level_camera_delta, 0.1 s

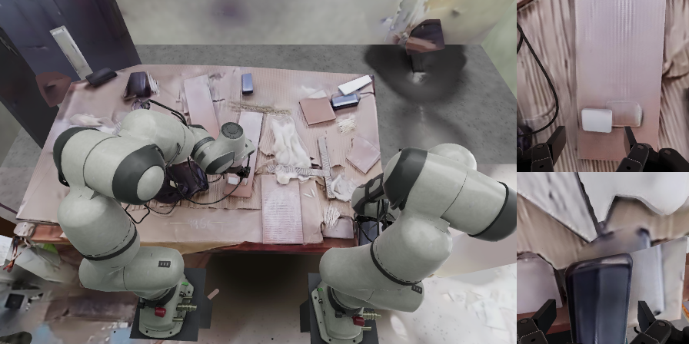R 465 1096 389, 4 98 -18, 98 -8 -20, 88. L -98 1035 585, -6 99 9, 99 7 -12, 67. Camera 1109, 1 86 51, 100 -1 0

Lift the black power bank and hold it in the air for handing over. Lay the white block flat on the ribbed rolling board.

R501522498501501499500 L499521505500500500501
